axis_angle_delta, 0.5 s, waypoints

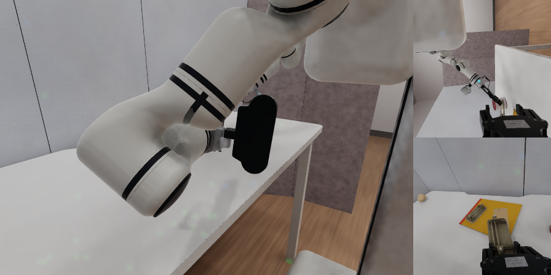R 405 -65 90, 58 50 -64, 48 -85 -23, 45. L 186 198 166, 36 -93 -8, 5 10 -99, 61. Camera -87 619 287, 57 -76 -32, -80 -60 0

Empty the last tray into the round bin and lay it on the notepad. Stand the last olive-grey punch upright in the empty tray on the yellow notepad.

right position: 9.7 4.7 -4.3; rotation: -0.80 -0.38 -0.47 21.8; gripper: 0.0
left rotation: -0.21 0.62 0.76 0.4; gripper: 6.2
